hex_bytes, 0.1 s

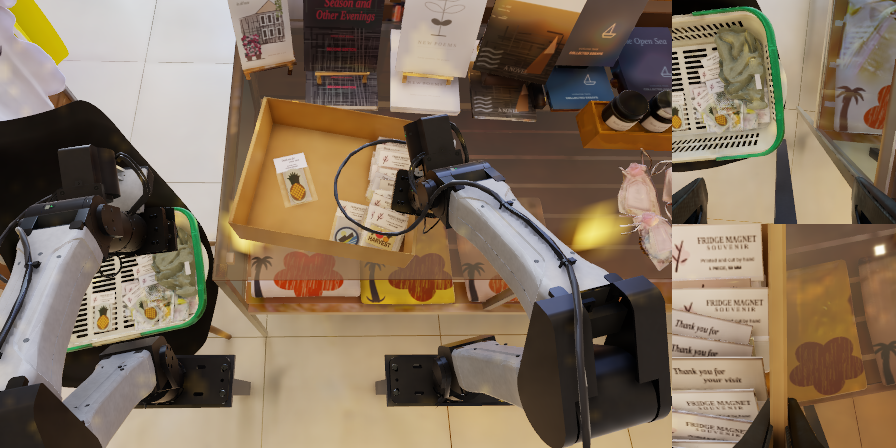R 173 687 324, 6 92 39, 99 1 -16, 6. L -276 685 245, -2 95 31, 99 -2 12, 72. Camera 752, 4 93 37, 100 -4 0

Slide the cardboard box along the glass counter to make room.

80C8AE80D8067FE7DDFDE7AA80489F7FB7E77EF4FA
